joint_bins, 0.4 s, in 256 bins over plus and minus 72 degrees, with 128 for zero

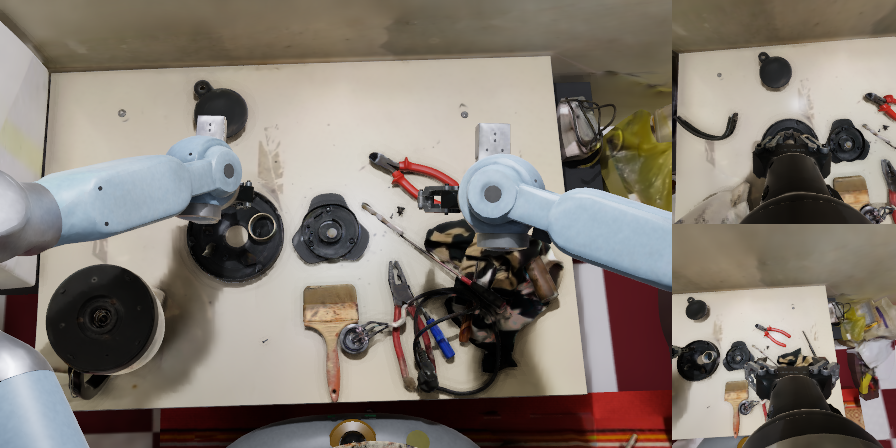R joints 14 40 -69 108 138 -18 66, 460 -182 171, 26 -2 -96, -6 -100 0, 103. L joints -29 -62 104 -81 -145 19 -34, 508 173 56, 17 -1 -99, -8 -100 0, 21. Camera 107 19 1343, 27 -1 -96, -4 -100 0

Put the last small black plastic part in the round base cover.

128 128 128 128 128 128 128 255 132 126 128 132 129 127 130 0
